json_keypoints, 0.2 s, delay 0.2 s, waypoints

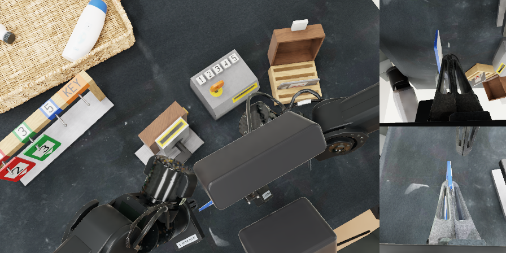R 184 21 134, -9 83 -56, 99 5 -8, 4. L 195 75 143, -3 -40 -92, 100 -4 -1, 2. Camera 199 76 817, 18 -10 -98, -49 -87 0
{"right": {"points": [195.0, -78.5, 200.9, 172.1, 20.0, 135.2, 195.8, 21.3, 133.2]}, "left": {"points": [198.6, 122.8, 253.0, 206.5, 74.4, 142.9, 184.1, 75.2, 143.2]}}

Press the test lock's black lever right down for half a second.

{"right": {"points": [214.8, -76.0, 231.1, 194.0, 22.3, 164.7, 213.9, 23.3, 163.0]}, "left": {"points": [218.7, 148.2, 246.1, 239.0, 94.0, 140.5, 219.7, 97.5, 136.8]}}
